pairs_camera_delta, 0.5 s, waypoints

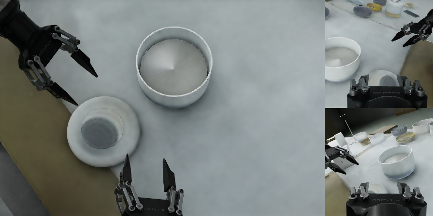R -27 89 854, -11 -76 64, 93 15 33, 64. L -136 -36 887, 64 63 44, -46 78 -43, 64. Camera 958, 0 -31 -95

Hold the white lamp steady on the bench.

R: position x=+102 y=+2 z=-59 rotation rx=+7.9 ry=-12.3 rz=+29.9 grip=-13 | L: position x=+110 y=-17 z=+11 rotation rx=+11.5 ry=+6.9 rz=+19.2 grip=-30
